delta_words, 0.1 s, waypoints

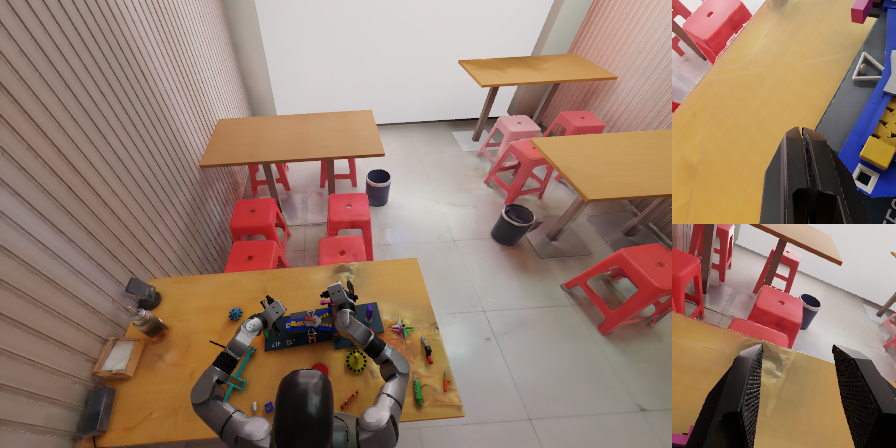R -7 890 524, -6 19 98, 92 -37 12, 37. L -213 957 456, 48 58 66, 62 32 -72, 0. Camera 1085, -2 74 67, 100 3 0

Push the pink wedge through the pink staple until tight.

R left 2 up 37 away 1 tipaway 14 ccw 11 tipright 14 open 1 L left 6 up 13 away 47 tipnear 1 ccw 6 tipleft 2
